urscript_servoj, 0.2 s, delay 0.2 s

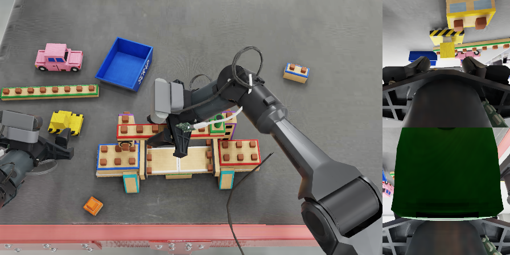R joints 25 107 -94 43 64 -78, 341 36 172, -1 70 -71, -100 -1 0, 31. L joints 11 84 -37 68 -17 -54, 385 282 88, 81 -16 -56, 22 98 3, 54. Camera -6 -4 840, 46 -5 -88, -4 -100 3
servoj([0.4382, 1.8760, -1.6450, 0.7563, 1.1169, -1.3636]) # right
rq_move(162) # right
servoj([0.1969, 1.4598, -0.6371, 1.1885, -0.3038, -0.9372]) # left
rq_move(95) # left

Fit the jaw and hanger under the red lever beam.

servoj([0.4107, 1.8584, -1.5450, 0.8807, 1.0799, -1.4845]) # right
rq_move(255) # right
servoj([0.1626, 1.6170, -0.6790, 0.7483, -0.3487, -0.6117]) # left
rq_move(94) # left
